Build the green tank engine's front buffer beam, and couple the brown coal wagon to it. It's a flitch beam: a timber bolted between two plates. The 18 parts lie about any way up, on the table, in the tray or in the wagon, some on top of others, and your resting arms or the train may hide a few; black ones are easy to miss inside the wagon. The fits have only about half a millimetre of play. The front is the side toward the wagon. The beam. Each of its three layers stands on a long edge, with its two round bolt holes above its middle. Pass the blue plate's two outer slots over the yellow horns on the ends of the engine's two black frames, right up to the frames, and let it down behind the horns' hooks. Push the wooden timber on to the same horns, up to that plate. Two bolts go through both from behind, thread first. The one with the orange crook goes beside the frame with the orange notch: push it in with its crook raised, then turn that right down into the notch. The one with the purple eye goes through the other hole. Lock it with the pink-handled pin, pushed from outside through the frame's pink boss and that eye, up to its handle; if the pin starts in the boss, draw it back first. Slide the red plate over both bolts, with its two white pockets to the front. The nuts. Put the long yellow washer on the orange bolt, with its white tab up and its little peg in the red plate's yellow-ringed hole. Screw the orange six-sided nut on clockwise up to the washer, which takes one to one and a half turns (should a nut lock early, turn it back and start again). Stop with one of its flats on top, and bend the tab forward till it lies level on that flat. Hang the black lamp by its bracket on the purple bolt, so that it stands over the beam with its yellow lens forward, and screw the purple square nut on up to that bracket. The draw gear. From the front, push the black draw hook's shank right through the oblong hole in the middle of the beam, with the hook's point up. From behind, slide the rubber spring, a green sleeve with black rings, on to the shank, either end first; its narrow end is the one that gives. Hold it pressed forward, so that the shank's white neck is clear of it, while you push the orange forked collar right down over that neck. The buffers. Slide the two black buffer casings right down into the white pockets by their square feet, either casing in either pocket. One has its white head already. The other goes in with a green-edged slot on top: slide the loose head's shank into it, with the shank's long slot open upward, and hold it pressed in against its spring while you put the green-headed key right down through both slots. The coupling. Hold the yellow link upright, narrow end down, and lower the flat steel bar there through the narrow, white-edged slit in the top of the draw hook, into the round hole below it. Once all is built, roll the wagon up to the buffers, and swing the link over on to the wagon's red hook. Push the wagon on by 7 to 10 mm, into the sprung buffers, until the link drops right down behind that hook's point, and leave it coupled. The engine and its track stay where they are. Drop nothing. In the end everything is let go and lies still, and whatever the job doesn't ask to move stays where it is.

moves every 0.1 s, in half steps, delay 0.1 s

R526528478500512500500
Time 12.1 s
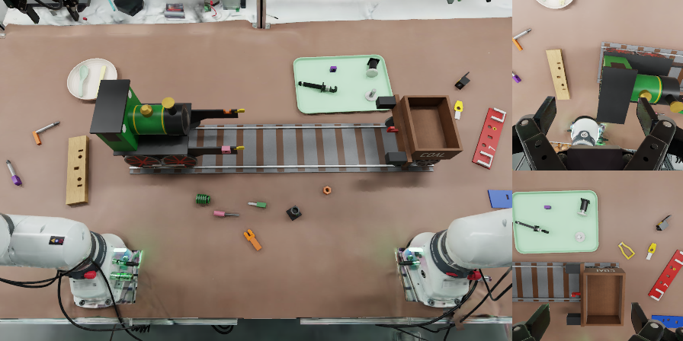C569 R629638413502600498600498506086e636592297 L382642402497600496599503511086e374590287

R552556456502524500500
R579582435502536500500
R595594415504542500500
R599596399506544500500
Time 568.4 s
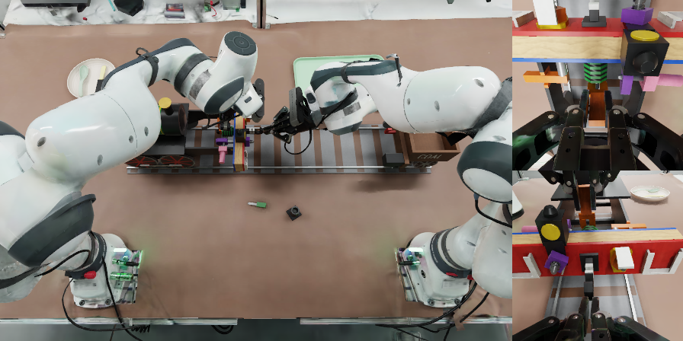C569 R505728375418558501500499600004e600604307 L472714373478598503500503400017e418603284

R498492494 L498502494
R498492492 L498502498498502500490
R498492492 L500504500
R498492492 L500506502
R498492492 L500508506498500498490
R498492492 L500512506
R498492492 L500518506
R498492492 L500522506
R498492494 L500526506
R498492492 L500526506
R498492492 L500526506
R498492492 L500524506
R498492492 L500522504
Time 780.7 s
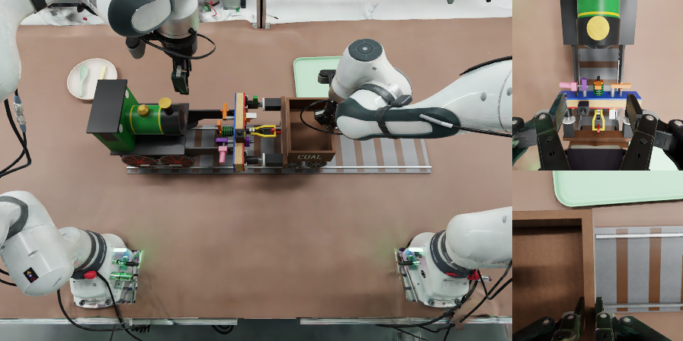C569 R558720373501600502600499502018e624592294 L455663374488599499500502600066e382591288

R502500502500500498527
R500500500500500498516
hold
hold
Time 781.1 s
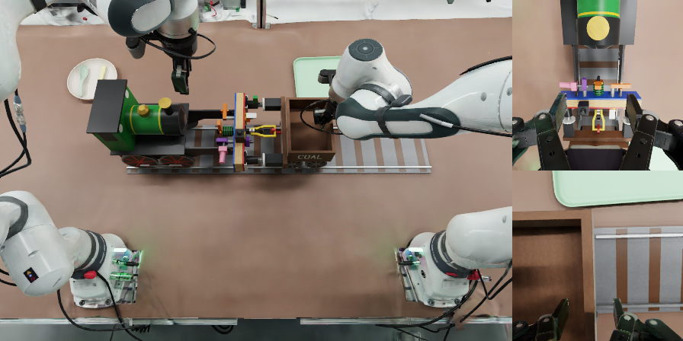C569 R558720373501600502600499502050e624592294 L455663374488599499500502600066e382591288

hold
hold
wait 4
R500472502
R500444502
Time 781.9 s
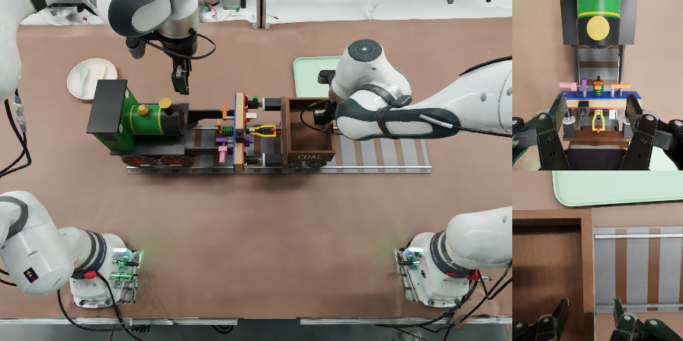C569 R559720373501600502600499503050e624592294 L455663374488599498500502600066e382591288

R502414502
R504394500
R518382498
R534378498
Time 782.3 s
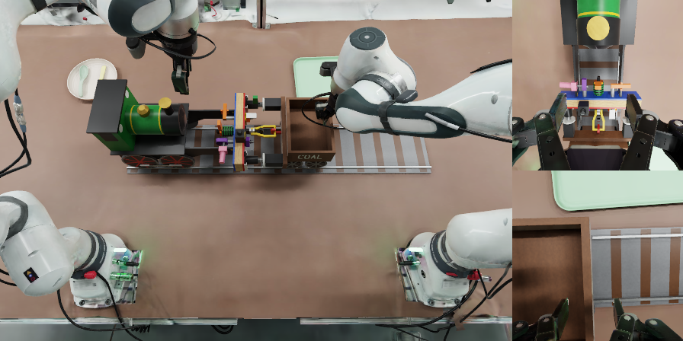C569 R560710374504600502600496501050e623591287 L455663374488599498500502600066e382591288

R548378498
R556378497
R558380495498498506500
R556380495498496506500
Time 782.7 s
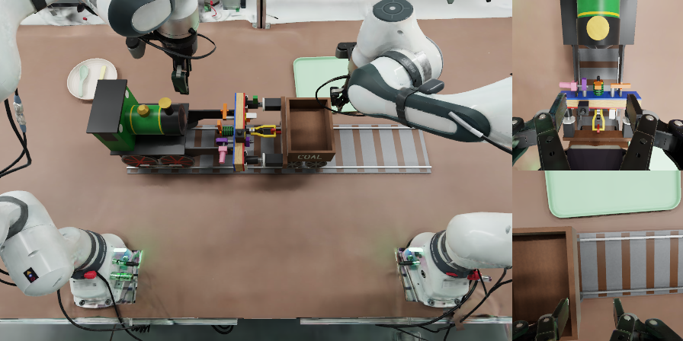C569 R568693374505600503600495500050e624591274 L455663375488599499500502600066e382591288

R532416494498496508500
R510450496498496510500
R492482496496496510500
R486498496496496510500
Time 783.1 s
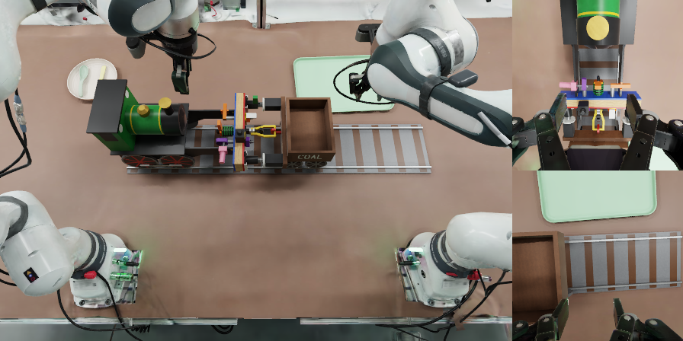C569 R575680374506600504600494500050e625592266 L455663375488599499500502600066e382591288

R484502496494496510500
R484502498494496510500
R484500498496496510500
R484500498496496510500
R484500498496496510500
R484500498496496510500
R484500498496496510500
R484500498496496510500
R488500500496496508500
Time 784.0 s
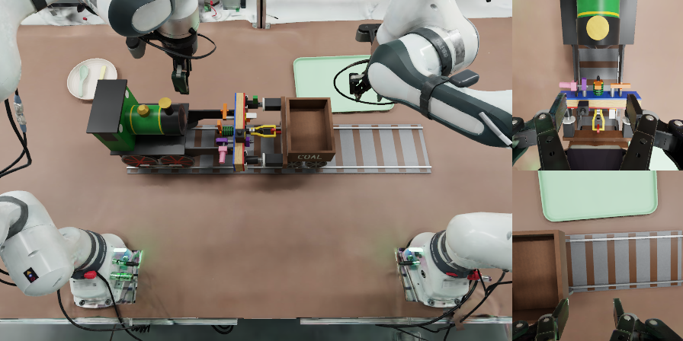C569 R575680373506600504600494500050e624592265 L455663375488599499500501600066e382591288

R492500502498496506500
R492502502
R492502502
R492502500
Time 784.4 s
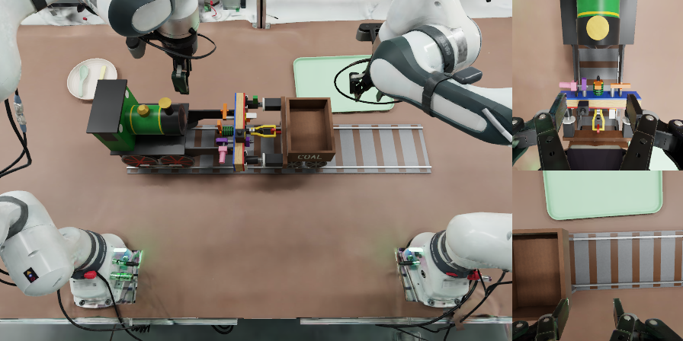C569 R575680373503600503600497501050e625592265 L455663375488599499500501600066e382591288

R492502502
R494502502
R494502502
R494502502
R494502502
R494502502
R494502502
R494504502
R496504502
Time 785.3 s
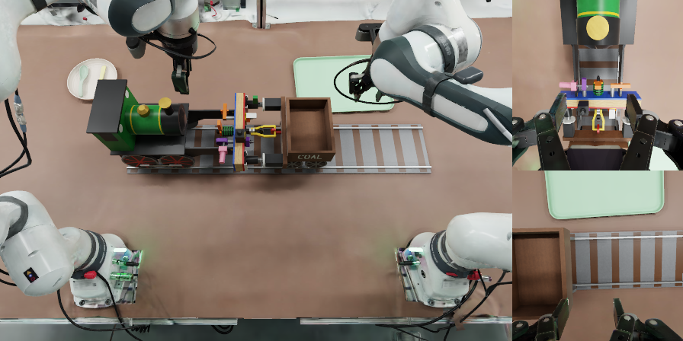C569 R574680373503600503600497502050e625592265 L455663375488599499500501600066e382591288

R496504504
R498504504
R498504504
R498504504
R498504504
R498504504
R498504504
R498504504
R498502502
hold
